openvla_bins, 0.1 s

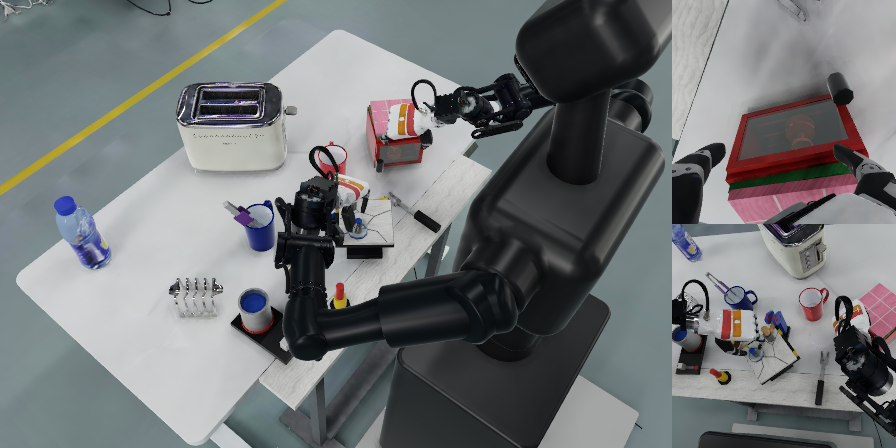R 166 -196 1413, 4 37 93, -99 -11 9, 79, tips -15 82 203, -18 182 213, -23 117 143, -43 121 142, -62 127 142. L 50 -16 1235, 24 65 72, 39 -74 55, 39, tips 1 116 184, 6 181 187, 14 135 130, 34 139 128, 53 146 127. Camera 1135, 0 -59 -81

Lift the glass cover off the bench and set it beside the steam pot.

128 128 128 128 128 128 206 128 128 128 128 128 128 128 128 128 128 128 128 128 128 128 127 129 130 128 128 128 96 128 128 128 128 128 128 128 128 128 128 128 128 128 128 128
